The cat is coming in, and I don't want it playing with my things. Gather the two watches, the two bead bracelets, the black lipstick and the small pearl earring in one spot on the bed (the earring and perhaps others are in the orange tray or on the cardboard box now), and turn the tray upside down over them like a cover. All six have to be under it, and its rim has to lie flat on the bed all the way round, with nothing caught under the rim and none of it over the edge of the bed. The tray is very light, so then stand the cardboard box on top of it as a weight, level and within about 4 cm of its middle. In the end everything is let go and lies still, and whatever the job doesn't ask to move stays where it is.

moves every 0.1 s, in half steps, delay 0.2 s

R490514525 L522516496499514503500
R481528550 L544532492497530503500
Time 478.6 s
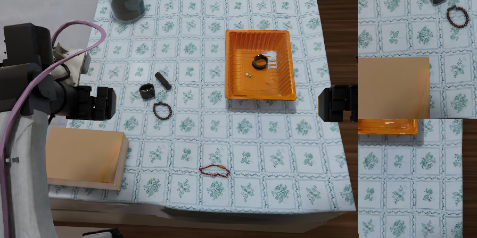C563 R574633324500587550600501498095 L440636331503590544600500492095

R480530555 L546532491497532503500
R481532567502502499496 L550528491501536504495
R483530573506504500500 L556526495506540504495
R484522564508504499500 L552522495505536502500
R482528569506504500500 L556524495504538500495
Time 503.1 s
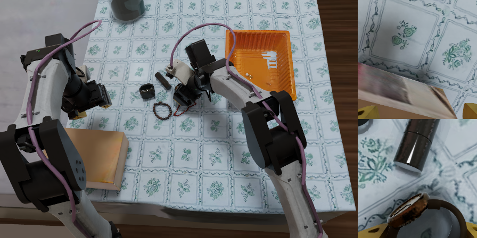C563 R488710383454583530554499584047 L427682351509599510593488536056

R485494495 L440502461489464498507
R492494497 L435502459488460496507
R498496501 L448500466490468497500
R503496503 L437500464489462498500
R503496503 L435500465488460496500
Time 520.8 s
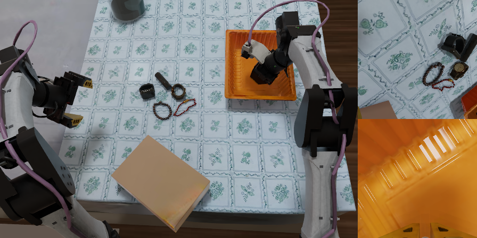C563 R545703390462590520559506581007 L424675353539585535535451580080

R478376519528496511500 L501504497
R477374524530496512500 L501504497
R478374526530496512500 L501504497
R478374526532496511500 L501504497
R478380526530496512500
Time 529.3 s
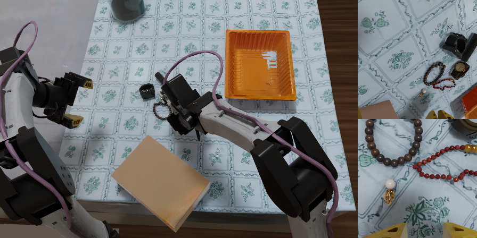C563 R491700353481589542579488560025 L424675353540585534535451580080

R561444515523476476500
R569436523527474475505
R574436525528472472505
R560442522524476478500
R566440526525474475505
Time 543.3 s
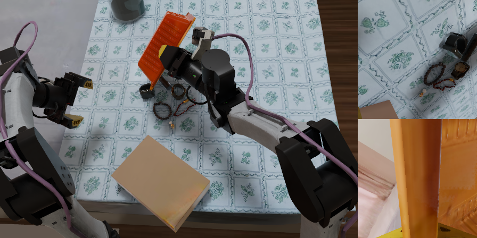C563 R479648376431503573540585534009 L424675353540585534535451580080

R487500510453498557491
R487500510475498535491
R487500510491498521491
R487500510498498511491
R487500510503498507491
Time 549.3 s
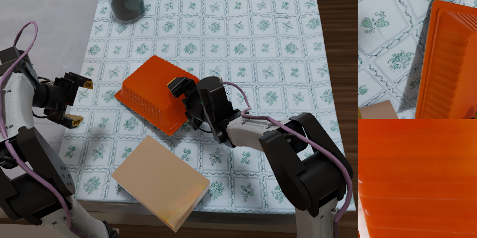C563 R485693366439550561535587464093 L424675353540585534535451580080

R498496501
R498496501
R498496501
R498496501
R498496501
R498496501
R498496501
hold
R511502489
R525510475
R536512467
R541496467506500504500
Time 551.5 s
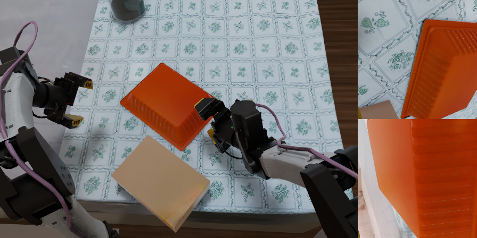C563 R505690346441550564535587465093 L424675353540585534535451580080

R500428399519514504500
R501448408515516505500
R503460419513518506500
R510472436510518505500
R508480437509518507500
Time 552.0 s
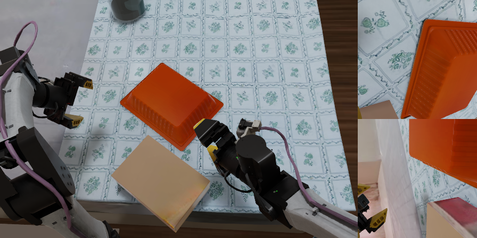C563 R503673325440537571533592479093 L424675353540585534535451580080

R506480431512518508500
R506484438510516509500
R506488438510516509500
R508490439511518511500
R509494445508516510500
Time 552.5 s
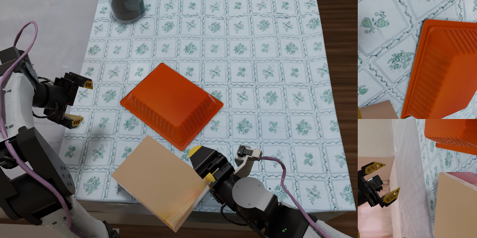C563 R500668309440528575529595488093 L424675353540585534535451580080

R508496443509516512500
R510492443508518516500
R509494451508516514500
R509498451507514517500
R509502451507516517500
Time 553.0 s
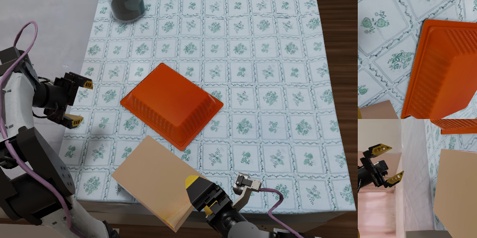C563 R497669293439522576527596494093 L424675353540585534535451580080

R509504456504514516500
R505512453502512516500
R506518455502514516500
R505514464500512517500
R499522464498510518500
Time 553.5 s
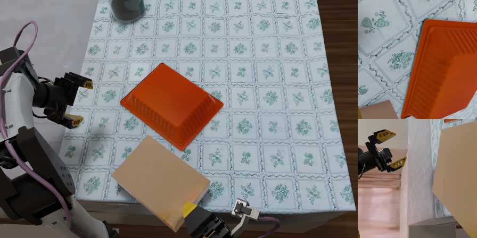C563 R495673281439516577524597499093 L424675353540585534535451580080

R497530465496510519500
R498522473496508519500
R492526475495506519500
R488528479492508523500
R480550476490506519500
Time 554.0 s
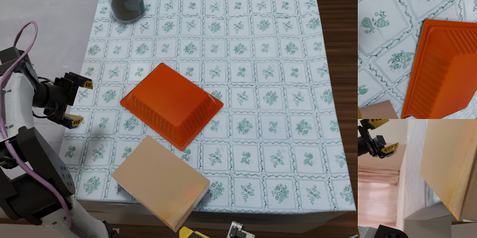C563 R493681272439514578524597502093 L424675353540585534535451580080

R470552473489504521500
R462544478485504527500
R462536485483504528500
R472516489484504525500
R476512494487504522500
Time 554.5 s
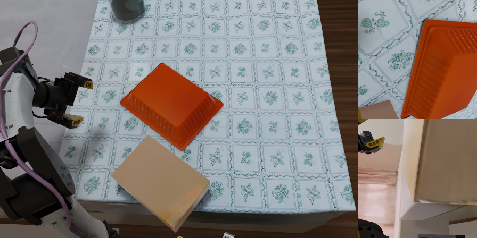C563 R489695269439514578523597500093 L424675353540585534535451580080

R479516495489502517500
R480526499492502512500
R484520502491502510500
R484512502492502512500
R486512501493500509500
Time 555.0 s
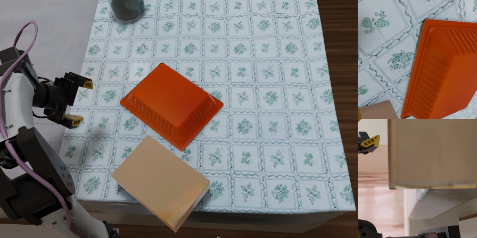C563 R485700267439513578515599495093 L424675353540585534535451580080

R487516501494500507500
R487516501493500505500
R486516501494500507500
R487514501493498505500
R494512500
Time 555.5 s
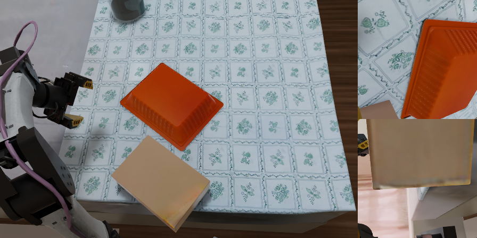C563 R482702268440513579511599492093 L424675353540585534535451580080

R496506500
R497504499
hold
R498504501
hold
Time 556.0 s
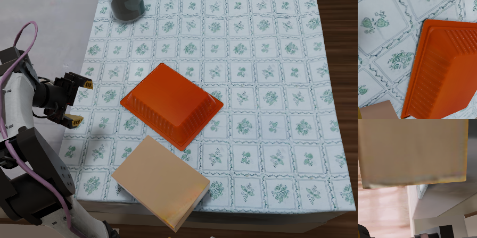C563 R481703268439514578509599490093 L424675353540585534535451580080

hold
hold
hold
hold
R500502517501506497500
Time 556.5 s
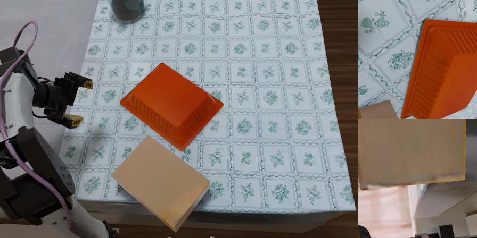C563 R481703268438514578508599489093 L424675353540585534535451580080

R500502532501512497500
R498502546501516497500
R497500548501516497500
R499502530501510497500
R497502527502508495500
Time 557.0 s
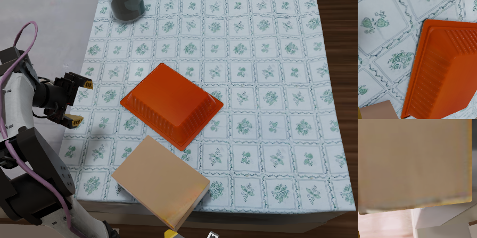C563 R481703273444514582507599488093 L424675353540585534535451580080

R498502522502508495500
R497502527502508495500
R499502520502506495500
R499502515502504495500
R499502513502504495500
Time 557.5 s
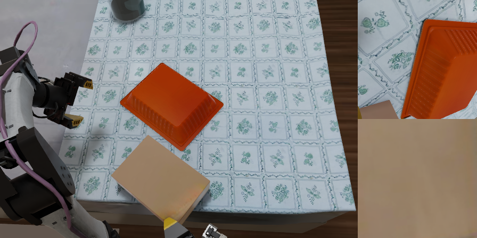C563 R480703279450514586505599487093 L424675353540585534535451580080

R498500516502504495500
R498502518503504492500
R498502518503504492500
R499502513503504492500
R500502506502502493500
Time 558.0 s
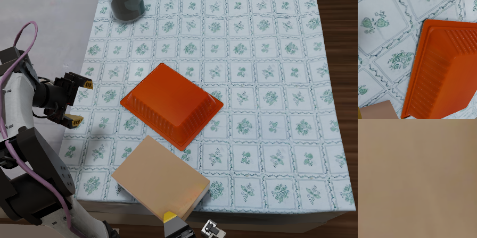C563 R480703283454514587504599486093 L424675353540585534535451580080

R500502500502500493500
hold
hold
R497496499
R497494499
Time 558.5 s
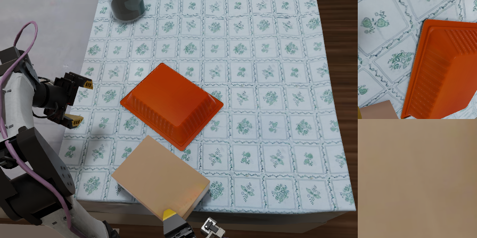C563 R480704284455515588507599487093 L424675353540585534535451580080

R497494499
R497494499
R497494499
R497494499
R497494499
hold
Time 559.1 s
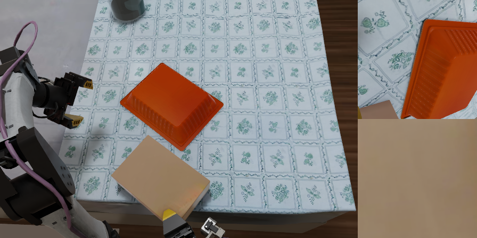C563 R480704284455515588508599487093 L424675353540585534535451580080

hold
hold
hold
R501488502503500501491
R501472504503500501491
R500460504503502503486
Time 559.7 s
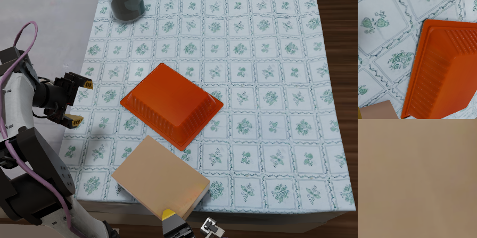C563 R480703284455515588507599487092 L424675353540585534535451580080

R502452506504502505490
R505466507503504503460
R507476508503504503460
R507482506502506506460
R507482506502506506460
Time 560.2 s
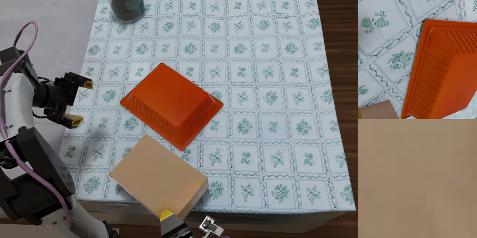C563 R479699284454514587509599488077 L424675353540585534535451580080

R507482506503506507460
R505458509505508509490 L484488498501500491500
R504434509508510510490 L470478494501498480500
R502412512511514511490 L457466493504498473500
R499398515510516515490 L457460489506500466500
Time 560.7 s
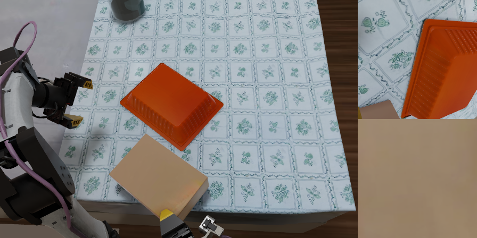C563 R479698284454515587511599489077 L423675353541585534534451580080

R499398526511522517490 L471460486506504466500
R500404532510526515490 L484462487504506466500
R498412533510526515490 L493468488503506469500
R500430522508520516490 L504474488503506475500
R498438518507518517490 L511482489502504482500
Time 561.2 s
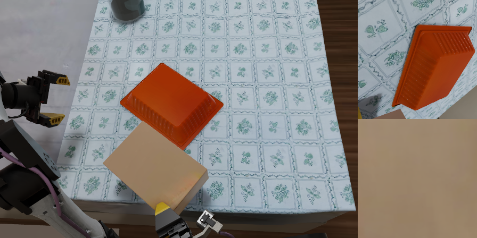C563 R478684287457509590509599494077 L412670353551577538524444579080

R498440516505516518490 L514488492501502487500
R494434517504516522490 L512488498503502490500
R494432517503514525490 L508490499503500492500
R495438515502512523490 L506492500502500493500
R494440513503512525490 L504494499
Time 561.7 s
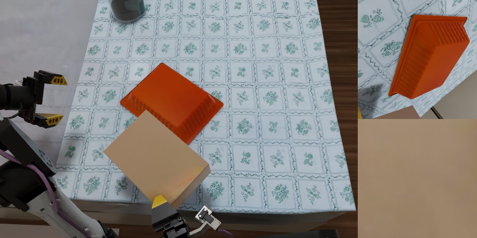C563 R478679289463506593512599498077 L412668351557573538522442579080

R494440511503512525490 L502496499
R491440510501510525490
R493444509502508527490
R494448507499508526490
R494452507499506526490
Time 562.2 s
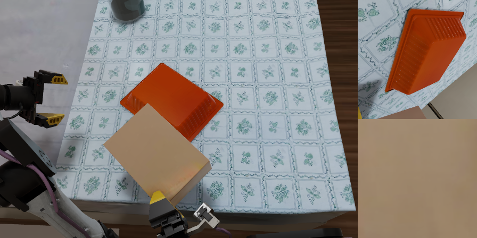C563 R478676291466504594512599500077 L413667351559571538520441578080

R493454505499506526490
R493458503499504526490
R491458504499504526490
R491458504499504526490
R493462503499504524490
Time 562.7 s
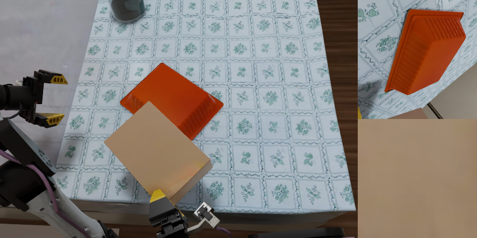C563 R478674292467503594512599501077 L413667351559571538520441578080

R496472501498502518490
R500484500498500511490
R498494501498498507490
R496500500
R495504498
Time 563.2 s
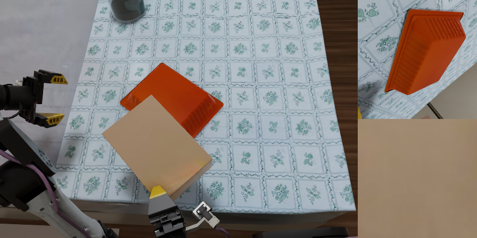C563 R477669292470500595502600500077 L413667351559571538520441578080

R495504498
R494504496
R495504498
R495504498
R497504497
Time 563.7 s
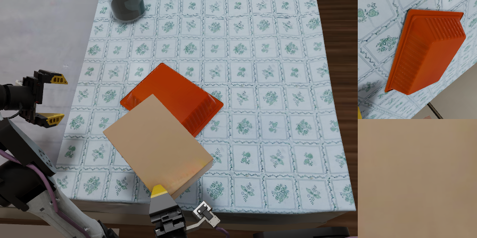C563 R478669292470500596499600500077 L413667351559571538520441578080

R497504499
R499504498
R500504500
hold
hold
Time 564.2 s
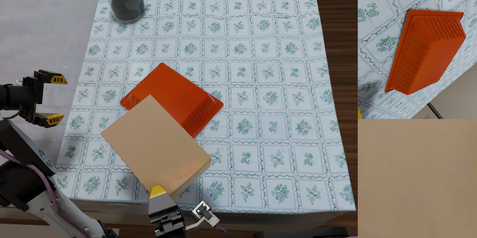C563 R477669292469500595500600500077 L413667351559571538520441578080

hold
hold
hold
R498504529500508500490
R495506560498516501490
R491508572498518501490
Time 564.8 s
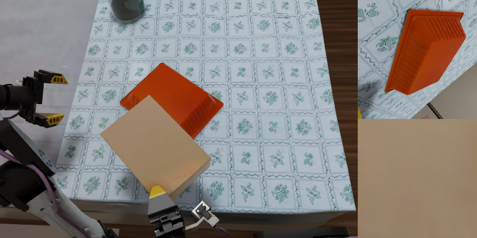C563 R477669292469500595500600500077 L413667351559571538520441578080

R487514582497520499490
R484522579497518497490
R481522572497514497490
R481520574497516497490
R483520577495516498490
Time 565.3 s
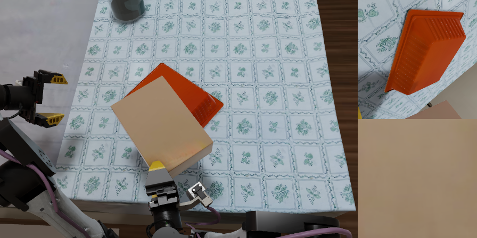C563 R476669307483501598498600499077 L413667351559571538520441578080

R483518573496516500490
R485518577496518500490
R488520580496520500490
R488520573496518500490
R490520575496518500490
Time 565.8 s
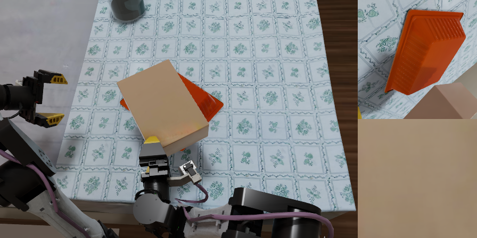C563 R473671323494503600498600497077 L413667351559571538520441578080

R490520575496520500490
R489522577496520501490
R491522576498522501490
R495526575498522501490
R497528570496524501490
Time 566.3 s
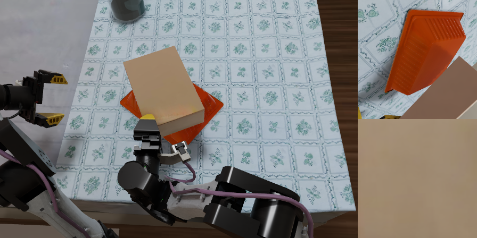C563 R470673338505506600497600494077 L413667351559571538520441578080

R501522547498520501490
R505530528498514501490
R510538513500512500490
R508534510502510499490
R507532508503510501490
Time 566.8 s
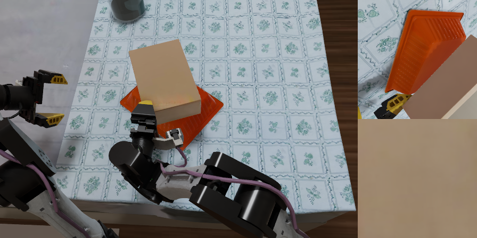C563 R469678349513508599497600492077 L413667351559571538520441578080

R509524507504510505490
R509514507505510509490
R509508507508510510490
R509512507507510508490
R508516505505510507490
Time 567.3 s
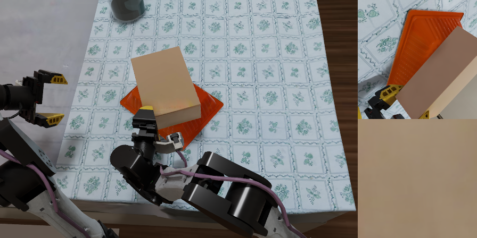C563 R469685349513509599499600491077 L413667351559571538520441578080

R508520505503508503490
R510522505503508501490
R510522505503508501490
R510520505502508499490
R510520505502508499490
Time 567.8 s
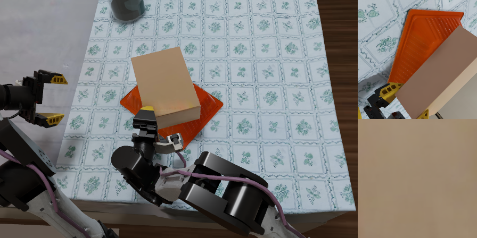C563 R468686349514508599496600493077 L413667351559571538520441578080

R510520505500508500490
R510520505500508500490
R511518502500508500490
R511518502
R513516501
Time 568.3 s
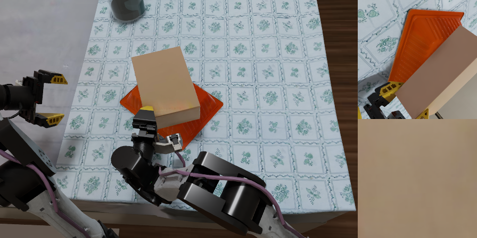C563 R468686350515507599496600493077 L413667351559571538520441578080

R513516499
R513516499
R511516500
R511514500
R511514500
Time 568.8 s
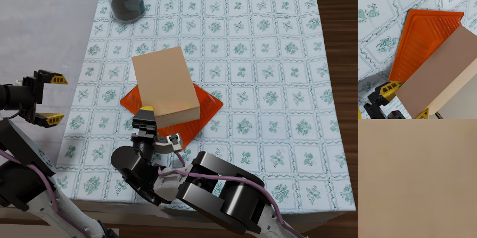C563 R468686350515507599496600494077 L413667351559571538520441578080

R511514500
R510514498
R511514500
R511514500
R510514498
R508514499
R508512499
R508512499
R508514499
R508514499
R508512499
R508518499
R508526499
R508528499
R508528499497502499518
R508530499497500497518
R508530499496500495517
R488510496495492487500
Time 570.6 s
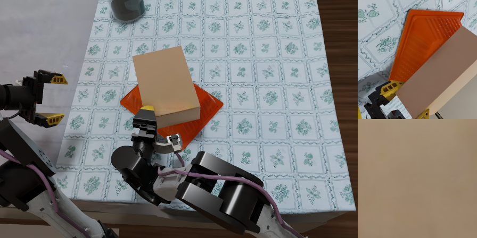C563 R470687350518506598492600496085 L413667351559571538520441578080

R485510495492488479500
R483510496491488476500
R483510496491488476500
R483510496491488476500
R483510496491488478500
R485508495493488481500
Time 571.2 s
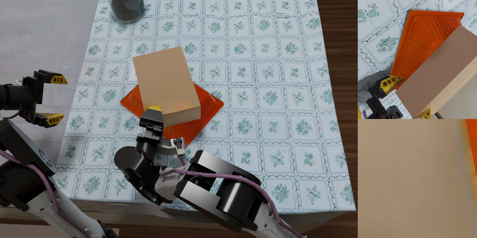C563 R472688351522505597485599498094 L413667351559571538520441578080

R483508496493488483500
R483506496495490487500
R484506498497490493500
R485506499496492495500
R485506499497492497500
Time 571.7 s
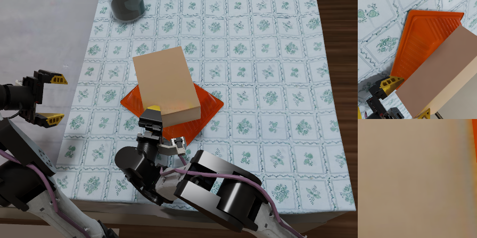C563 R472689350522506597493600496094 L413667351559571538520441578080

R485506499497492497500
R485506499497492499500
R485506499497492499500
R485506499497492499500
R485506499497492499500
R485506499497492499500
R485506499497492499500
R484496493497488499500
R482488486497486499500
R480486469497480499500
R476484454500480500500
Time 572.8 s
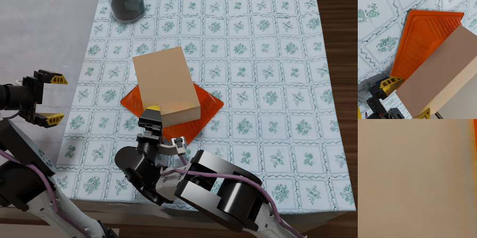C563 R472689350521506598494600495094 L413667351559571538520441578080

R472482438501478504500
R467482425503480507500
R477474419504480509500
R486466424504480511500
R495462438505484513500
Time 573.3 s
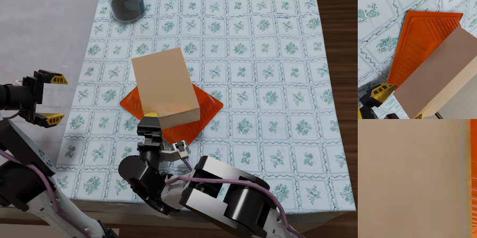C563 R471689343510509599500600491095 L413667351559571538520441578080

R506446438506484515500
R517418438509484522500
R515400460512492530500
R500400483514498537500
R490418502514504535500
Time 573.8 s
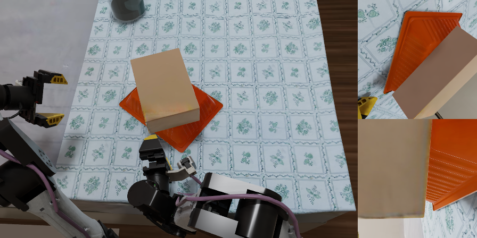C563 R473692329495514599513598486095 L413667351559571538520441578080

R494436502512506532500
R497438503512508532500
R497436503512508532500
R497440503512508530500
R499446503511508528500
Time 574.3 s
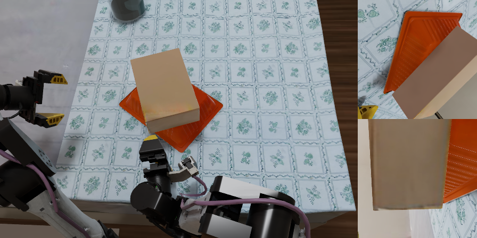C563 R473688328491513599510599488095 L413667351559571538520441578080

R497456503509506522500
R496472501506504515500
R498486501504502509500
R498496501
hold
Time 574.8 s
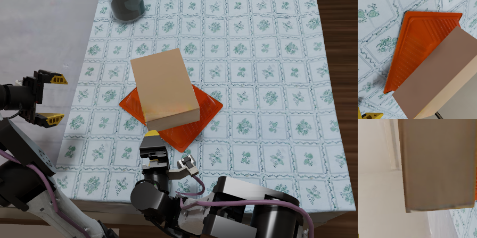C563 R472681328494507600498600493095 L413667351559571538520441578080

R498504501
R498506501
R498506501
R497506499
R498506501
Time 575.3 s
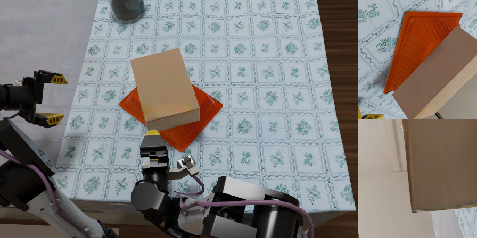C563 R472680328494506600496600494095 L413667351559571538520441578080

R498506501
R498506501
R497506499
R500506500
R500506500
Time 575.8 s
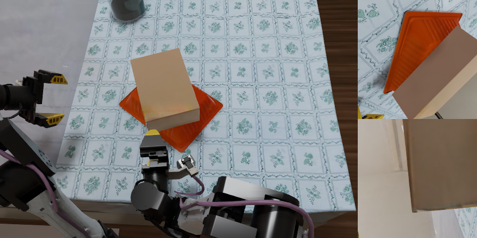C563 R472679328494506600496600494095 L413667351559571538520441578080

R500506500
R500506500
R500506500
R500506500
R500506500
